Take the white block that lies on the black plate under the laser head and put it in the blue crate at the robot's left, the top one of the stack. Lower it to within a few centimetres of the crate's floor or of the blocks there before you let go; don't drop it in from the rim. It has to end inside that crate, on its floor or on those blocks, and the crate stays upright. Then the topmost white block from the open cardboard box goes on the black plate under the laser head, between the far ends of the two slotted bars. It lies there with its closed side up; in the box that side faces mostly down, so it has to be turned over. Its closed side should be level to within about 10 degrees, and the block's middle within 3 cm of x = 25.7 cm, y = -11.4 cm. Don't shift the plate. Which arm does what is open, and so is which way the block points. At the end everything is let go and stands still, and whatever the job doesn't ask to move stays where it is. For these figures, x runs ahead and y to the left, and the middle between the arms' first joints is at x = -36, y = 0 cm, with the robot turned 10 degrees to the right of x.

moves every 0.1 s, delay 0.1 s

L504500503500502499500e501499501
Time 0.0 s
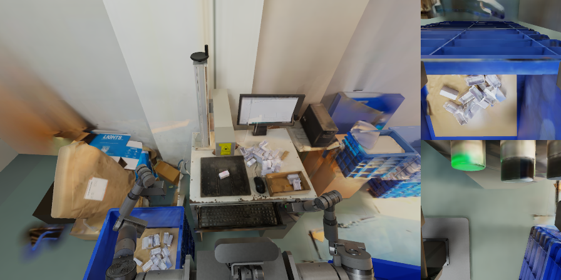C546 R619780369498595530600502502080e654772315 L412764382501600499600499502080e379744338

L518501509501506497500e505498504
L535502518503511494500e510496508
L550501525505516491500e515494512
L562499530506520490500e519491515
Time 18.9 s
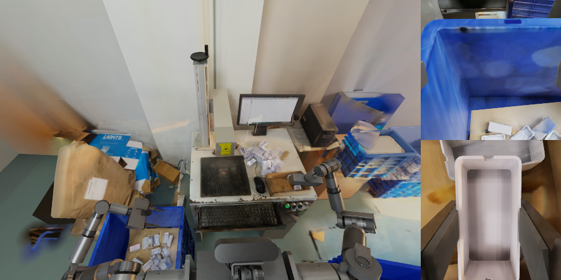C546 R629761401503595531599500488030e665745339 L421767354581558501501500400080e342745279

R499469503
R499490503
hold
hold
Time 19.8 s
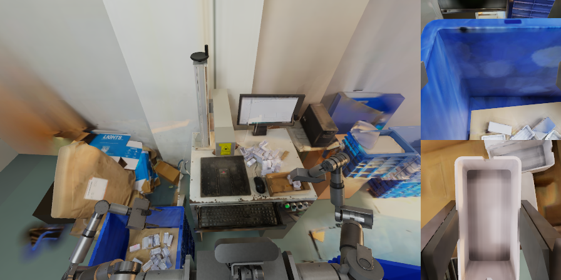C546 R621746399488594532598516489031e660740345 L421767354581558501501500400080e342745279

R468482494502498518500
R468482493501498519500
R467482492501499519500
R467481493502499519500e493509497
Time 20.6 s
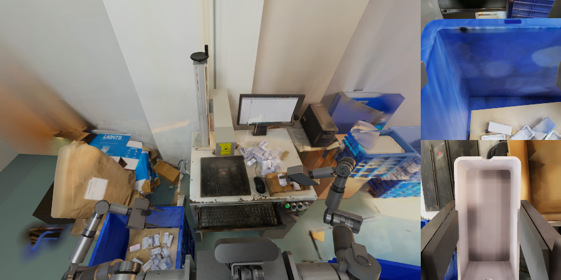C546 R594729392439572532575566493031e649749344 L421767354581558501501500400080e342745279

R468482492501498518500
R468482492501499519500e480519491
R468482492501499519500e478521489
R469484492501498518500
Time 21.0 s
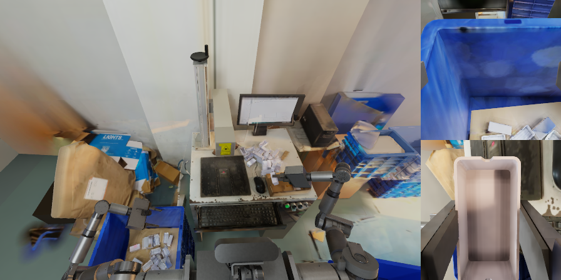C546 R580721389420551532553585496031e640756341 L421767354581558501501500400080e342745279

R468482492501498518500
R468482491500499519500
R468482491501499519500
R467482491501498519500
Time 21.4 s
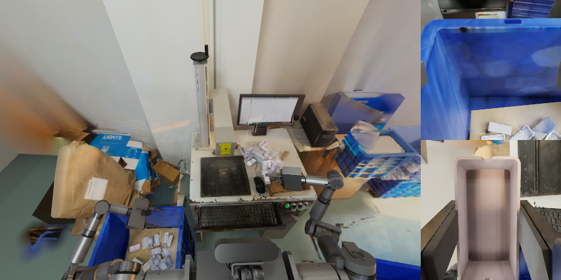C546 R566712385409527531527596498031e628765335 L421767354581558501501500400080e342745279

R467482491501498519500
R467482491501498518500
R468482491500498518500
R474486493500498515500
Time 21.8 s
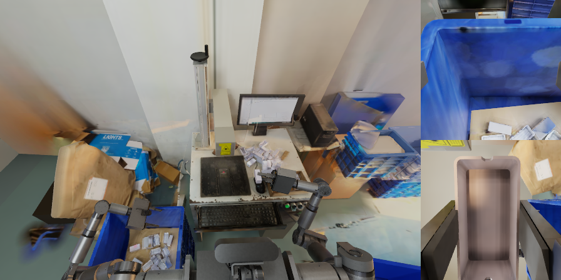C546 R555704382405503529503600500031e613773327 L421767354581558501501500400080e342745279

R480490494500498511500
R490495496500499506500
R497499498
hold
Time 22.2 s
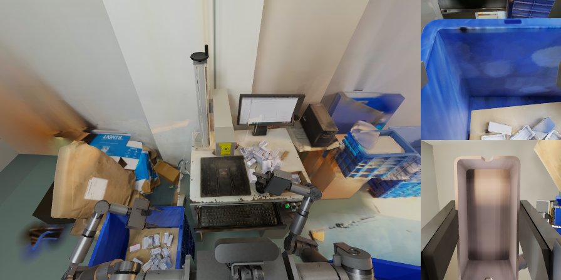C546 R547699380405487528486599500030e601776320 L421767354581558501501500400080e342746280

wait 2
L505498502501500497500e502503500
L520492506502501492500e506508505
L538482512503502485500e511513513
L554471518505503477500e517518520
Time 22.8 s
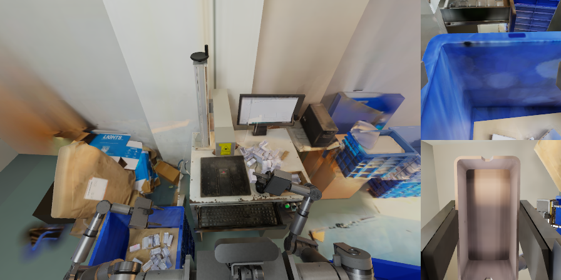C546 R547699380405487528486599500030e601776320 L427764356586551501500502400080e344748282

L566460523506503472500e523522528
L574449525505503469500e529523536
L579439526505503467500e534521543
L580432527503502467500e540518548
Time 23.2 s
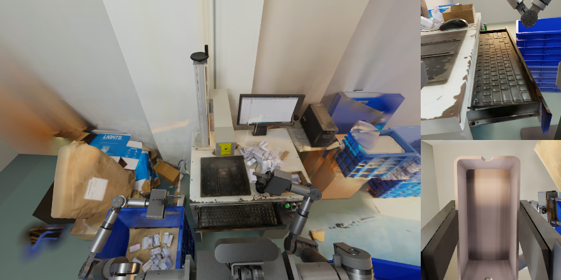C546 R547699380405487528486599500030e601776320 L456746367600510501500512401080e354756294

L581431525500501469500e545515552
L582433521498501473500e549508554
L582438516497502478500e552501555
L582446509496502483500e553494553
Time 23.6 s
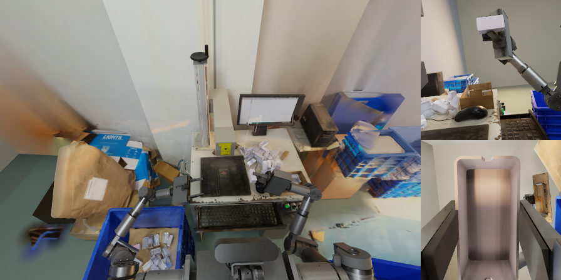C546 R547699380405487528486599500030e601776320 L489718379594467501505511401080e372761315

L582455502495502488500e551489548
L579465494495503493500e549485543
L570474489496503498500e543483536
L559482487497503500500e536484528
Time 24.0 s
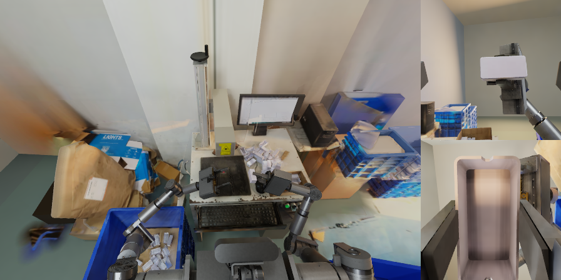C546 R547699380405487528486599500030e601776320 L519702382588452503505504400080e389758333

L544489487499502501500e527487520
L526494491e516492511
L509496496e506496504
L502499499
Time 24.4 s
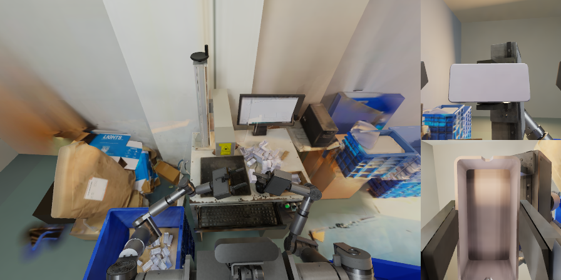C546 R547699380405487528486599500030e601776320 L538697378588453502503501400080e401752342

hold
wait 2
L510501501e510501501
L530503503499500500500e529503503
L534502501e533503503
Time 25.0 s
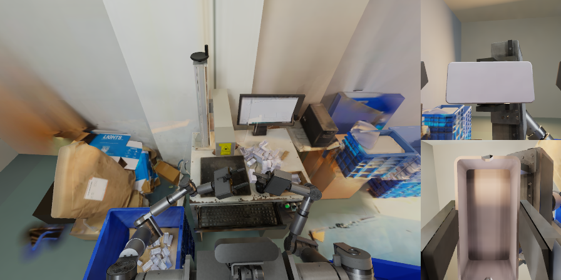C546 R547699380405487528486599500030e601776320 L541698379588453503503501400080e403753343

L518499498e517501502
L505499499
hold
hold
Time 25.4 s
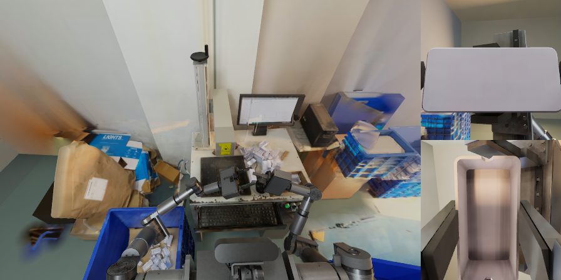C546 R547699380405487528486599500030e601776320 L548698379588453503503500400080e411753344

hold
L500500500500500500494
L500500500500500500494
L500500500500500500487
L500499500500500500487
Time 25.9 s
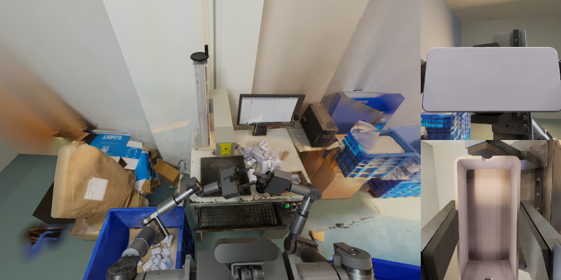C546 R547699380405487528486599500030e601776320 L548698379588453503503500400075e411753344

L500500500500500500487
L500500500500500500487
L500500500500500500487
L500500500500500500494
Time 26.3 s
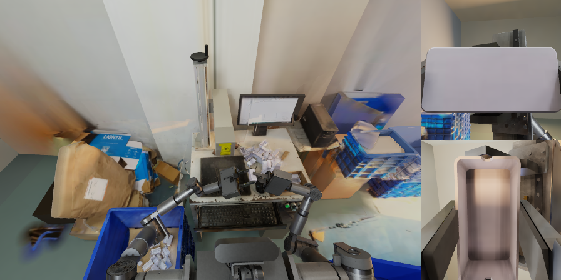C546 R547699380405487528486599500030e601776320 L548698379588453503503500400064e411753344

L500500500500500500494
L500500500500500500494
L500500500500500500504
hold
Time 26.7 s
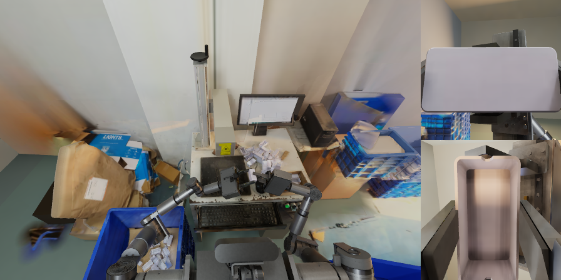C546 R547699380405487528486599500030e601776319 L548698379588453503503500400064e411753344

hold
R500501500500500500540
R500500500500500500540
R500500500500500500531
R500500500500500500510
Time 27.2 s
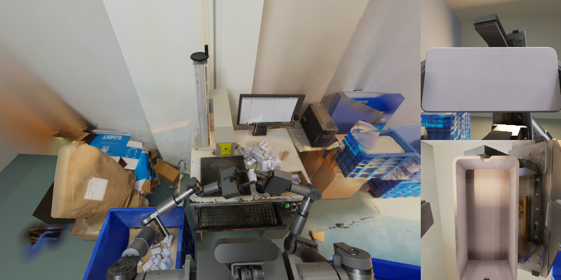C546 R547700380405487528486599500073e601776319 L548698379588453503503500400064e411753344

hold
hold
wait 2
R515491500
R529482500
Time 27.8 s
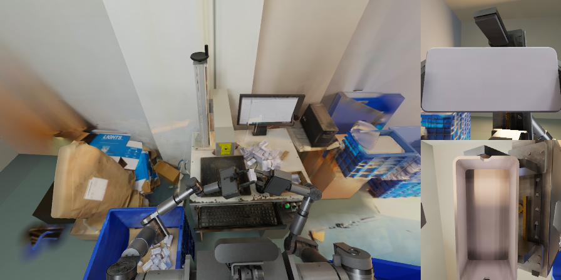C546 R547699379405487527486599499079e602775321 L548698379588453503503500400064e411753344

R540475502
R546471502
R543473502
R537477502
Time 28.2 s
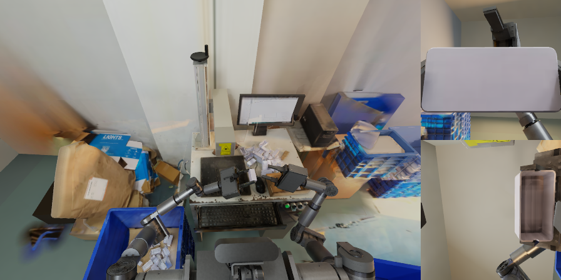C546 R561690379405487527486599499079e611770330 L548698379588453503503500400065e411753344

R520487501
R506495501
hold
hold
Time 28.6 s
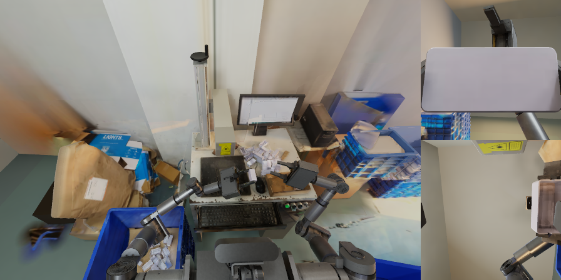C546 R571684380405486528486599500079e618765336 L548698379588453503503500400065e411753344

L501502500e500499501
L505506500502502503500e501494504
L510514501504504507500e503488509
L514521504506505510500e505481513
L516529506508507514500e507475517
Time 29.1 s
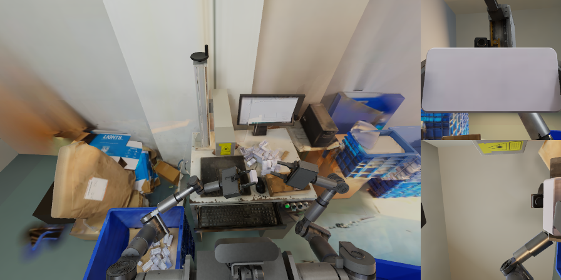C546 R571684380405486528486599500079e618765336 L551703380591460498499504400065e411749347

L515538511508507519500e508470519
L512545517508506523500e508466519
L505552523507506526500e509462519
L495556532506504530500e510459518
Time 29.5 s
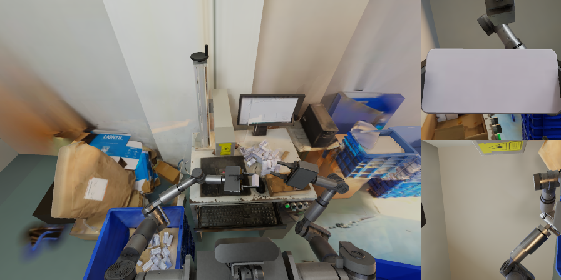C546 R571684380405486528486599500079e618765336 L556722385598491484485511402065e414737354

L484557543504500532500e510458517
L472553549504497533500e510457514
L461547553503495534500e510457512
L452537555501491532500e510459509
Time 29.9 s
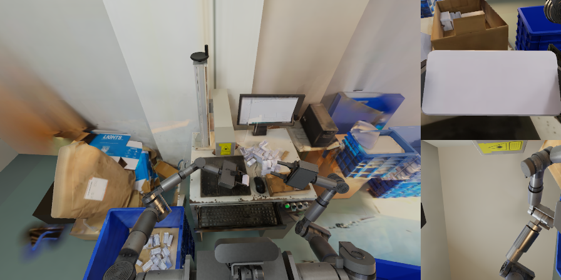C546 R571684380405486528486599500079e618765336 L546748403590540485481505402065e418720361

L447527554502489529500e507463507
L447517547502489525500e507467505
L453508539501489521500e506473503
L463503529501491515500e505480502
